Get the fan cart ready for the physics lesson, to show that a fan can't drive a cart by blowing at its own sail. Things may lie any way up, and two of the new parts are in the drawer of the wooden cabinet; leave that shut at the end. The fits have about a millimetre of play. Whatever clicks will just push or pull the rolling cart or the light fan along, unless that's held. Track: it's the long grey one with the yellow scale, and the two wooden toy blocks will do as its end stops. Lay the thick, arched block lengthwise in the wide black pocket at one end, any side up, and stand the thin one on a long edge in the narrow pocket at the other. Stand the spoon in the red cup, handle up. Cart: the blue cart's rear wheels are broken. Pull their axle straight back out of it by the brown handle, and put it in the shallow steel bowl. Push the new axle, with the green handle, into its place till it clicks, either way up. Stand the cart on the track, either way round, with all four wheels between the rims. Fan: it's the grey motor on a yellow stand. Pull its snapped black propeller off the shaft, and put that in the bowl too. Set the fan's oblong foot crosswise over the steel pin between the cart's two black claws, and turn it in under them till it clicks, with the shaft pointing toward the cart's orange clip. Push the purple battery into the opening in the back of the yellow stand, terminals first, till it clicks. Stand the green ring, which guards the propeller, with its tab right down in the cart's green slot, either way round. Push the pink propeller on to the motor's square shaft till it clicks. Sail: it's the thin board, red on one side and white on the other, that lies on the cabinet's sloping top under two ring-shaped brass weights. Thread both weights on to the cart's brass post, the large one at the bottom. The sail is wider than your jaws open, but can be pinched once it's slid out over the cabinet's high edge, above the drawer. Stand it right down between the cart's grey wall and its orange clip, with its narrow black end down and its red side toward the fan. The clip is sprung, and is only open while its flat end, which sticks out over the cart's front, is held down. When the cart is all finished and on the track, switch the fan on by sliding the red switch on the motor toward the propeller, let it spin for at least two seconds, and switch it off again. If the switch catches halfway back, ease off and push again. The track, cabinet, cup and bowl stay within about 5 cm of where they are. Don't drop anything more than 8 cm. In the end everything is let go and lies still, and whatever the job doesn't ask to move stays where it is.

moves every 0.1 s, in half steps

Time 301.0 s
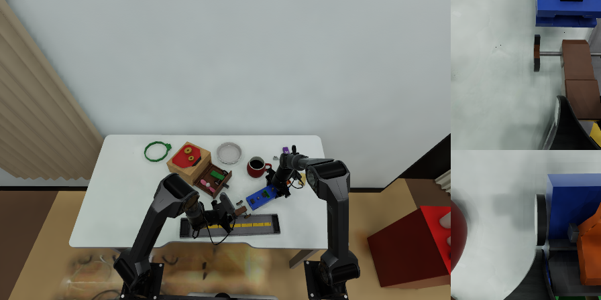C555 R550752364485599493548501413060 L507755340563570534549499413026

R493506488 L510478505509504487490
R493506490 L510478505509504487490
R495506490 L510478503509504487490
R495506490 L510480503507504490490
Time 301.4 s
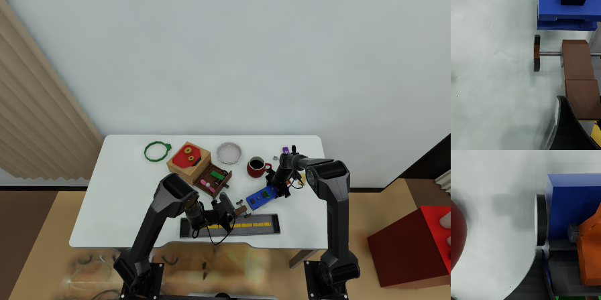C555 R550752364485599493549501413060 L507754340563570534549499413026

R495506490 L510480503507504490490
R495506490 L510482503507504490490
R495506490 L510482503507504490490
R495506490 L510482503507504490490
R498504492 L510482503507504490490
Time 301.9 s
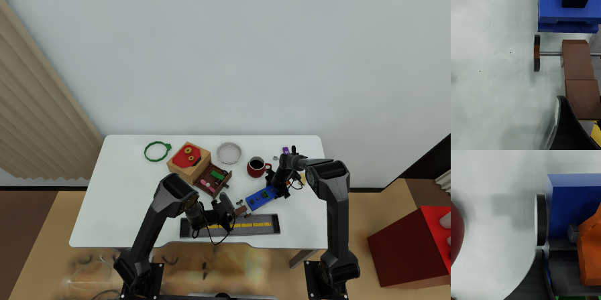C555 R549752363485599492548500412060 L507754340563569534549499413026

R498504496 L510482503507504490490
L508482502508504492490
L506486502506502494490
L504492502
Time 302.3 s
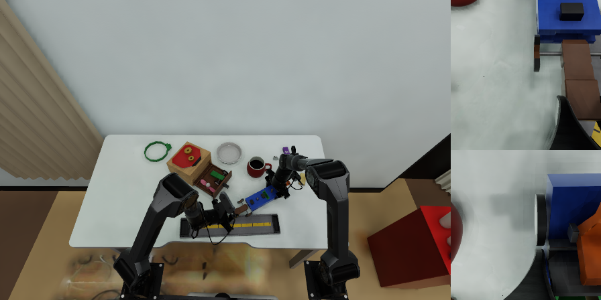C555 R549752363485598492548500412060 L508753341566567535548500412026

L504494502
L504494502
L504494502
L502494502
L502494502
L504494502
L504494502
L502494502
L502494502
L502494502
L502482502
L502470502
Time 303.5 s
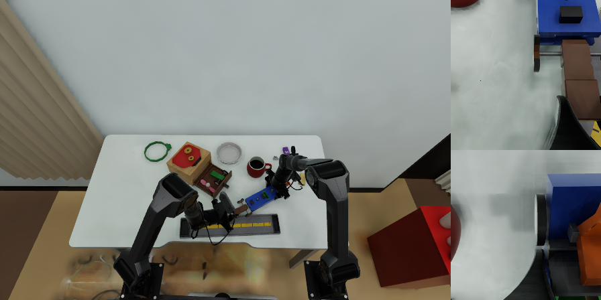C555 R549753363485598492548500412060 L508751341566566536548500412026

L499454516500494498490
L492448527498490500490
L478456563494478500490
L466466596492468502490
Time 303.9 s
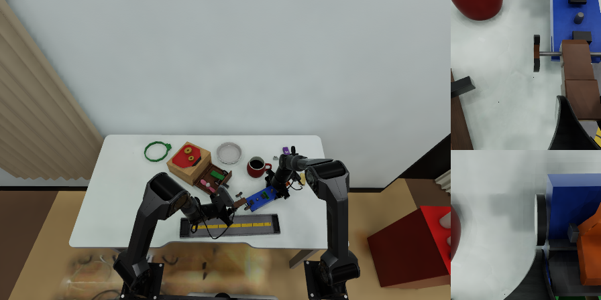C555 R549753363485598491548500412060 L506745344564566538551500414026

L459470623490460505490
L460470633490458507490
L464476634489456509490
L470480632485456509490
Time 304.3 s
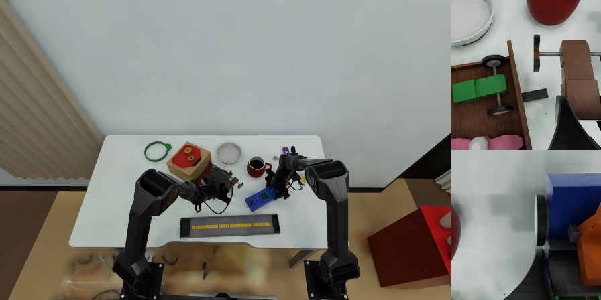C555 R549753363485598492548500412060 L499741365551571548570498428026

L480490631483454511490
L488502631481454511490
L498516628483452511490
L506522628483450511490
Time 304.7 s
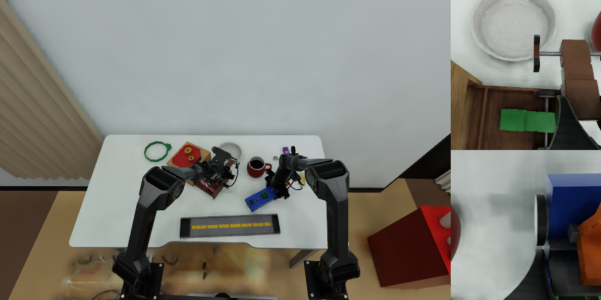C555 R549753363485598491548500412060 L498741391531579553587498452026

L514528625489450509490
L519530621492450506490
L520526601496452502490
L521520581498454500490
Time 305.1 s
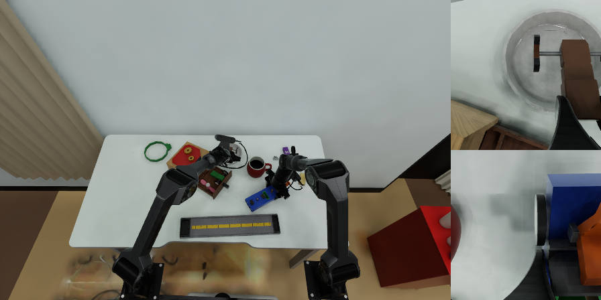C555 R549753363485598492548500412060 L500746411513582556598500478026

L519512553500460500490
L516506533500464498490
L511502513500478500490
L508498504500490500490
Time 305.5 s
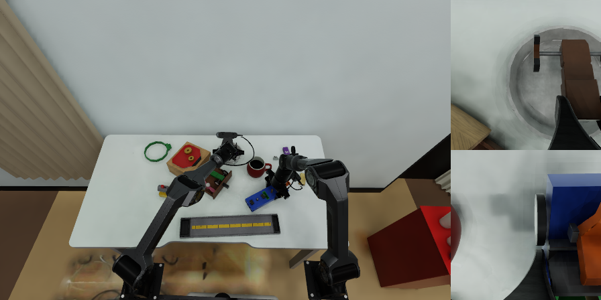C555 R549753363485598492548500412060 L501748417503582557600500495026

L508496500
L510494499
L510492501
L510494501
L510494499
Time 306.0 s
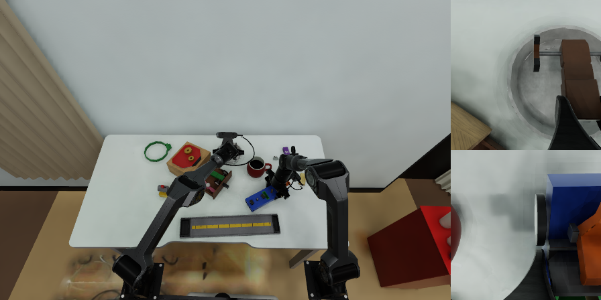C555 R549753363485598492548500412060 L501748417502582557600501496026

L510494499
L510494499
L510494499
L510494499
L510494499
L510494499
L508494500
L506496500
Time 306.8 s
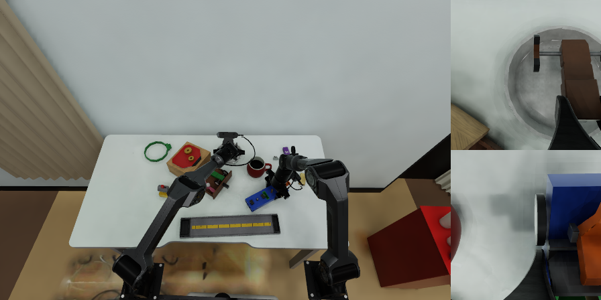C555 R549753363485598492548500412060 L501748417502582557600500496026

L504498500
hold
hold
hold
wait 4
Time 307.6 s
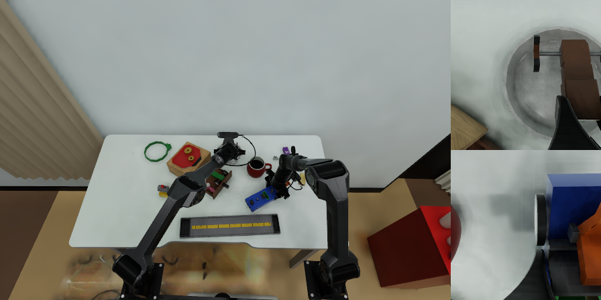C555 R549753363485598492548500412060 L502748417502582557600500496026

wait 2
L498514500
L498530500
L500540502
L502542504
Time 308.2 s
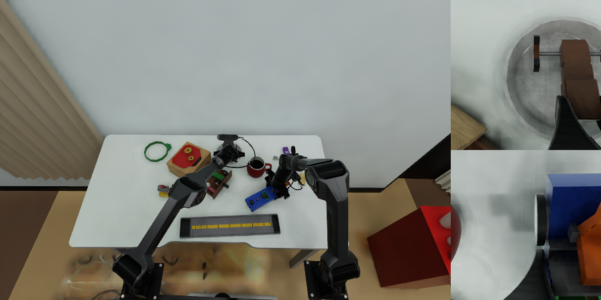C555 R549753363485598492548500412060 L501753416501583556600501496026

L502538506
L502534506
L502520506
L502508508
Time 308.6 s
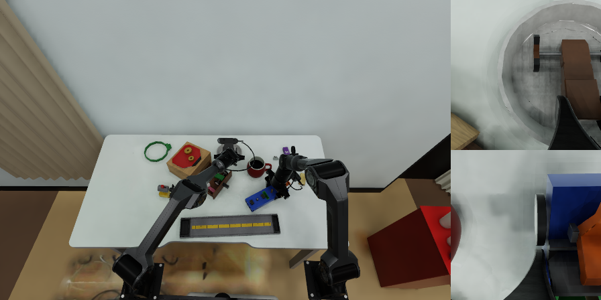C555 R549753363485598492548500412060 L501758416501583556600501496026

L502500506504500498514
L500498504502500498513
L500498504502500498511
hold
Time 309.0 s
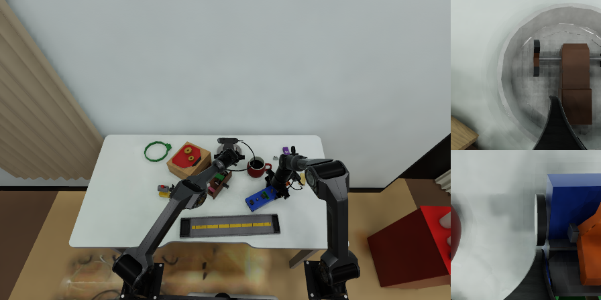C555 R549753363485598492548500412060 L501758417501582557600501497038

hold
hold
hold
L500492494
L497482486
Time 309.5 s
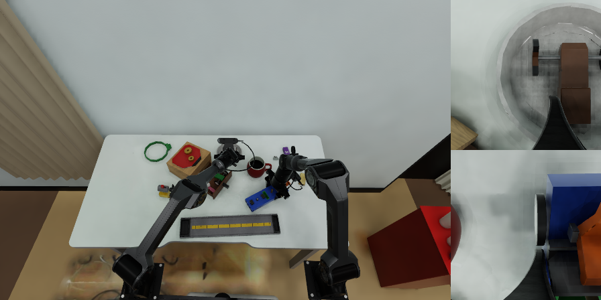C555 R549753363485598492548500412060 L502758417502582557600500496038

L496466474500504502500
L500452466500508502500
L498456464495526512500
L494468466489542523500
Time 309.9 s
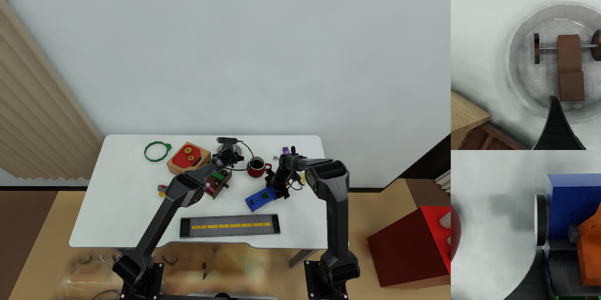C555 R549753363485598492548500412060 L500751411503583556599505489038

L488484467484560533508
L480498467480570537508
L472504466478574541500
L464506468477574545500
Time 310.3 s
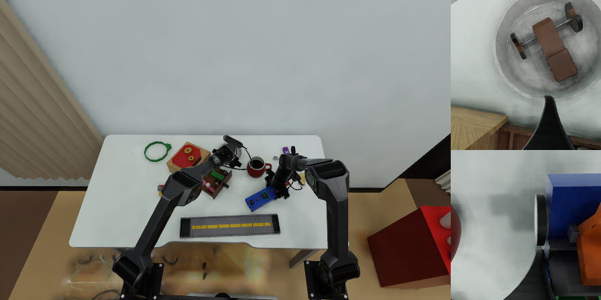C555 R549753363485598492548500412060 L499750406506588546584521450045

L464504468477574545500
L466502466477574545500
L470496470477574543500
L472492474478574541500
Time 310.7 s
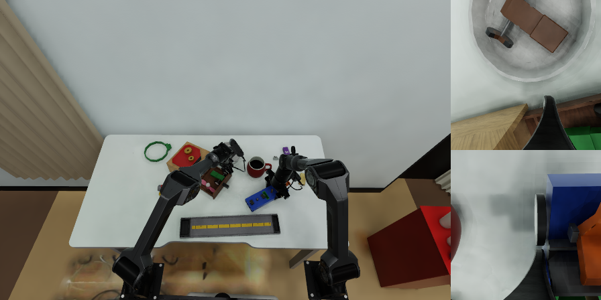C555 R549753363485598492548500412060 L495751401500594535553529421045

L472494474476576541500
L470498470476576541500
L468502470475574544500
L470508468475576544500
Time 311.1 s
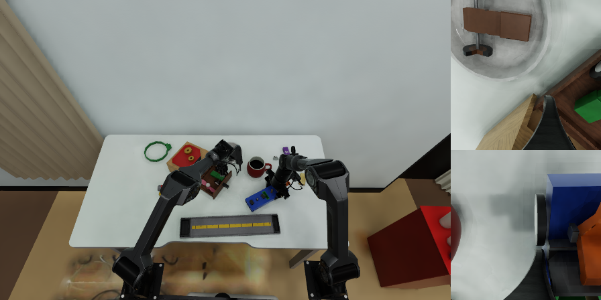C555 R549753363485598492548500412060 L490749397491596525503525403045

L472510468477576545500
L474512466477578545500
L476514467478570541500
L476516467478560537500
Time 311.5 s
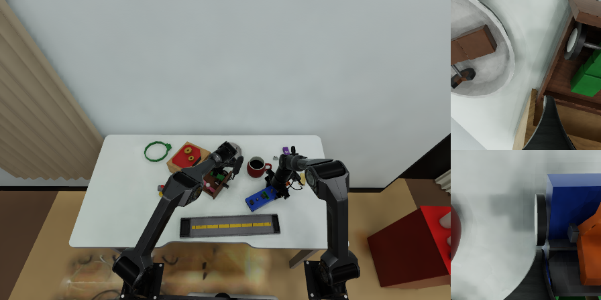C555 R549753363485598492548500412060 L487749394480596522463514408045

L478516473482542529500
L483514477485530521500
L487514481489516515500
L489512483492508508500
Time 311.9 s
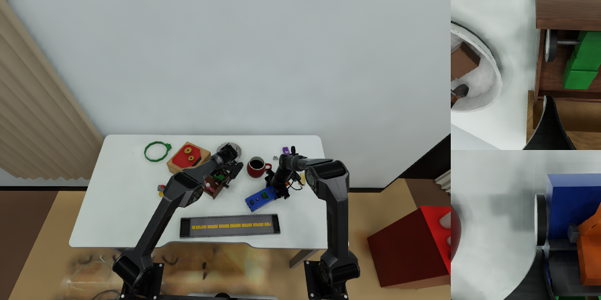C555 R549753363485598492548500412060 L485750392474594521445504416045

L493510484494504506500
L493510486494502504500
L497506490496502504500
L498504492
L498504492
L498504492
L498504492
L498504492
L498504492
L498504492
L498504492
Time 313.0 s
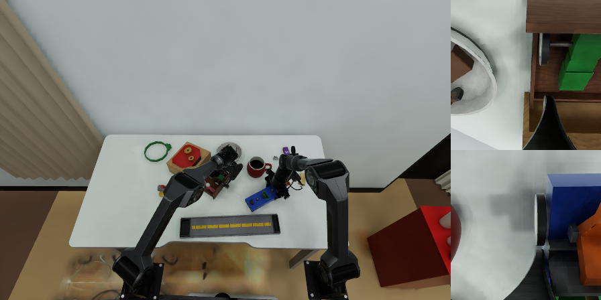C555 R549753363485598492548500412060 L485751391472594520444502417045

L498504492
L498504494
L498504496
L498504498
L498504498
L498502498
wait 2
L496514500
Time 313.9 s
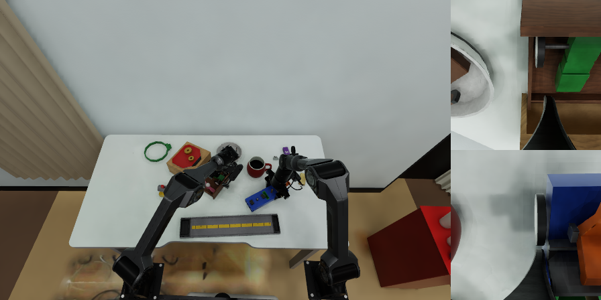C555 R549753363485598492548500412060 L485751391472594520444500417045

L494524502
L490536505
L489542511
L489538515
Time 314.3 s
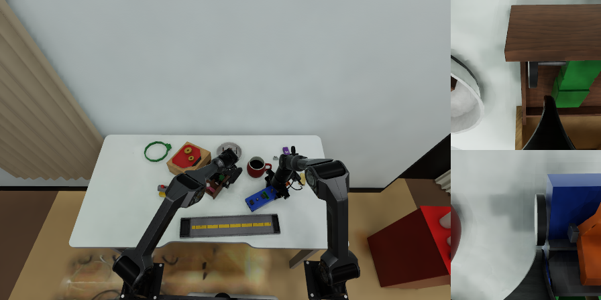C555 R549753363485598492548500412060 L484757390470594518444498417045

L489530517
L489518515
L491512513
L493506510
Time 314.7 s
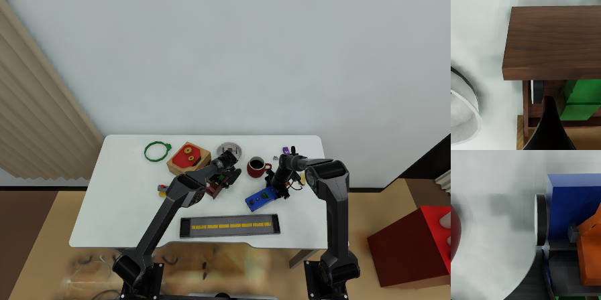C555 R549753363485598492548500412060 L483760391471594518443498418045

L495504510
L495504510502500498460
L495504510502500498460
L494504508502500498470
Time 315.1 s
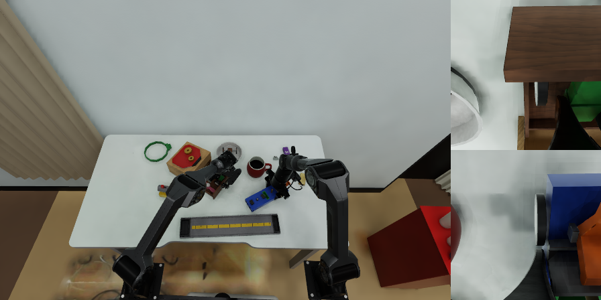C555 R549753363485598492548500412060 L483760391471594519443499418026

L494504508502500498475
L494504508502500498475
L494504506502500498475
L492490506
L492478506
L486460495502508500490
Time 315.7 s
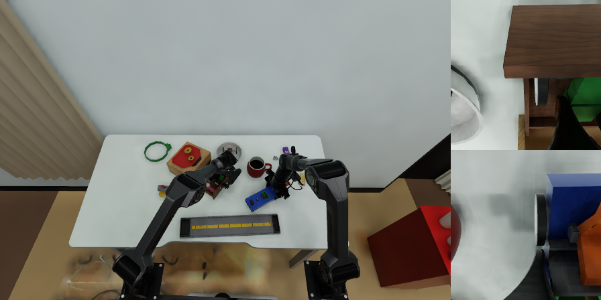C555 R549753363485598492548500412060 L483759391471594519442499418026

L479444487502518498490
L460446464498504496490
L447454447494486492490
L432462432491464490490
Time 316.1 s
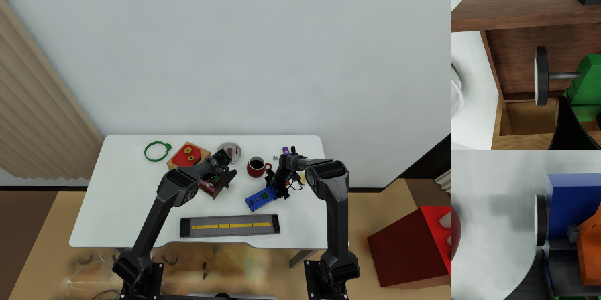C555 R549753363485598492548500412060 L478752385472594518439497421026

L429466422491450489490
L431468418493438484490
L433468418495432482490
L433468418497424482490
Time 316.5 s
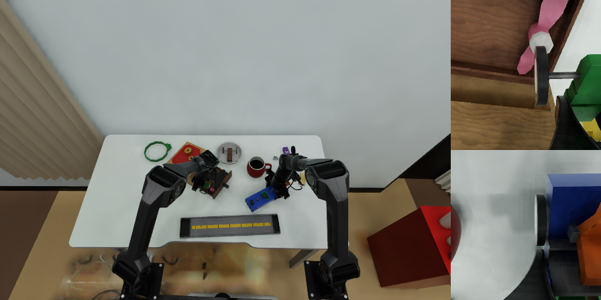C555 R549753363485598492548500412060 L465745370474596504469495405026

L433468416499420482490
L435470416501412482490
L435470416501406482490
L437470416501400484490
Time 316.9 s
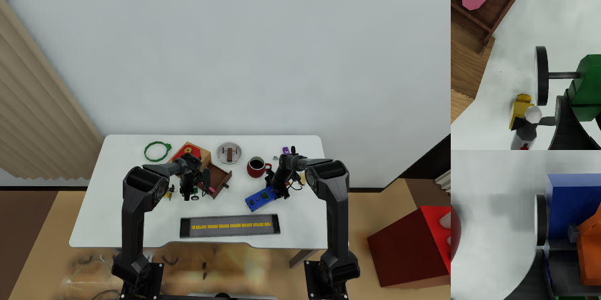C555 R549753363485598492548500412060 L454739356482598492515495401026

L437470418503398484490
L439472421503396486490
L441474423503394488490
L446482433501394490490
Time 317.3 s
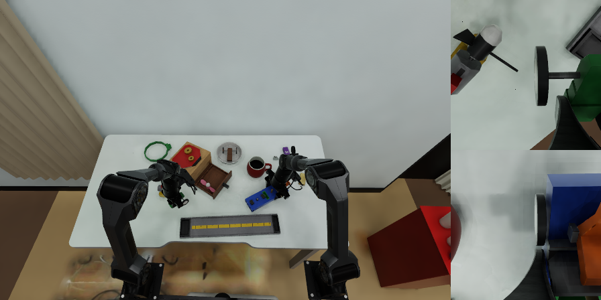C555 R549753363485598492548500412060 L443734343494599486565494424026

L448490439501394490490
L453502451500394492490
L453510459496392494490
L456524473492392494490
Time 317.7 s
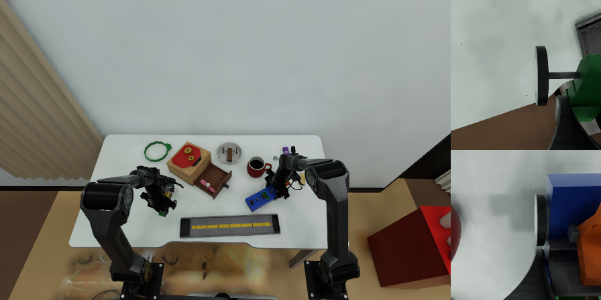C555 R549753363485598492548500412060 L434734334505599484596490472026

L457534481490394497490
L459552492484396497490
L460568498478396497490
L461582510478398497490
